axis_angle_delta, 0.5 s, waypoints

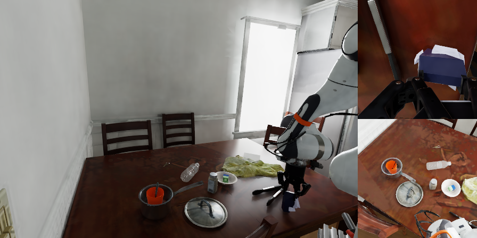R 211 -330 87, 0 1 -100, -90 43 0, 44. Camera 182 574 601, 59 -78 -22, -79 -61 3

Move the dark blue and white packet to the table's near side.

position: 0.1 -0.1 -0.2; rotation: -0.96 -0.29 -0.01 0.3; gripper: 7.5
